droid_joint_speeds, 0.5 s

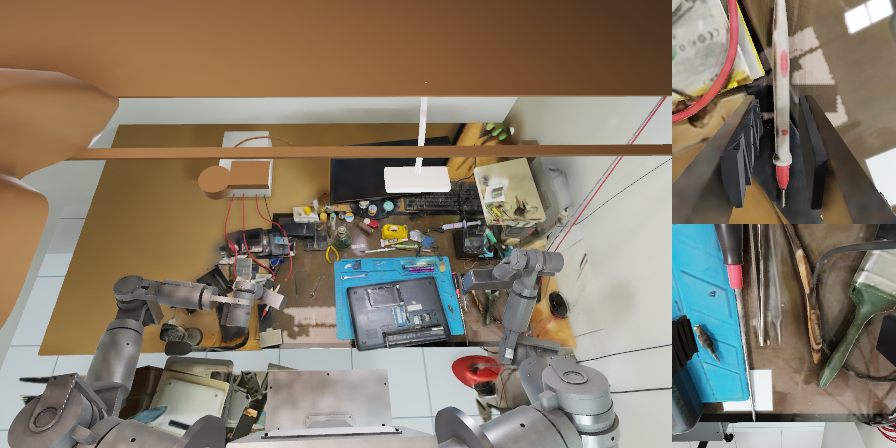R joints 120 -60 -71 -103 10 140 -8, 409 -534 90, -1 -2 -100, 1 -100 2, 96. L joints 25 62 3 -107 -56 87 -74, 417 208 42, 16 -7 -98, -42 -91 -1, 20. Camera 69 5 1269, 46 -3 -89, -3 -100 2

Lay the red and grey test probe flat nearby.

[0.00, 0.00, 0.00, 0.00, 0.00, 0.00, 0.00, 0.00, 0.11, 0.01, -0.06, 0.07, 0.07, -0.01, 0.04, 0.81]
